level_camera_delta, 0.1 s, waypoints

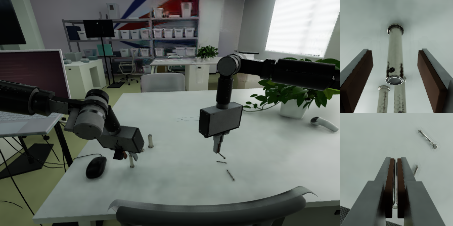R 162 365 478, 0 100 0, 89 0 45, 3. L -160 407 494, 10 93 36, -97 0 26, 38. Base. Camera 458, -1 42 91, 100 2 0

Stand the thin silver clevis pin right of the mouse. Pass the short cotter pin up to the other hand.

R496500500500504500497 L499494497501501500500 B500500500
